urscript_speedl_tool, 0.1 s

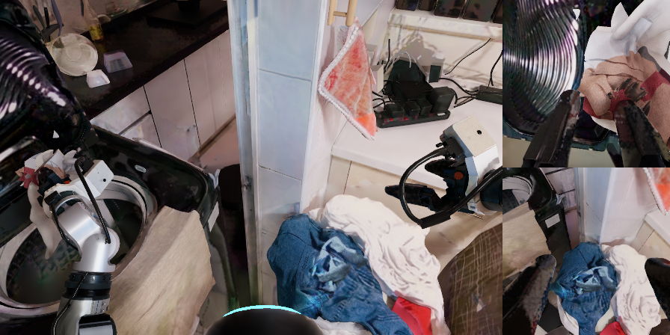R 235 364 353, -46 53 71, 84 1 54, 75. L -400 435 442, -66 18 73, 26 97 0, 24. Camera 700, -2 68 73, 100 4 0

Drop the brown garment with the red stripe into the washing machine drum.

speedl(in_tool([0.000, 0.000, 0.000, 0.00, 0.00, 0.00]), a=5) # right
rq_move(0) # right
speedl(in_tool([-0.044, 0.102, 0.079, -0.10, -0.26, -0.03]), a=5) # left
rq_move(255) # left
